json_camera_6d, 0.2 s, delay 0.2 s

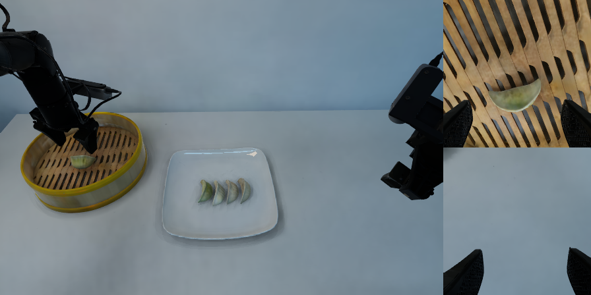R 280 22 438, 0 24 97, 65 -74 18, 69. L -322 -11 631, 1 68 73, 95 22 -21, 74. Camera 513, -2 -72 -70
{"right": {"position": [0.280, 0.022, 0.438], "rotation": [-0.762, -0.629, 0.153, 0.647, -0.740, 0.184], "gripper": 0.069}, "left": {"position": [-0.322, -0.011, 0.631], "rotation": [0.302, -0.699, 0.648, 0.953, 0.217, -0.211], "gripper": 0.074}}

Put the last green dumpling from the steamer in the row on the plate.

{"right": {"position": [0.280, 0.022, 0.438], "rotation": [-0.762, -0.629, 0.153, 0.647, -0.739, 0.186], "gripper": 0.070}, "left": {"position": [-0.324, -0.012, 0.633], "rotation": [0.283, -0.706, 0.649, 0.959, 0.199, -0.202], "gripper": 0.074}}
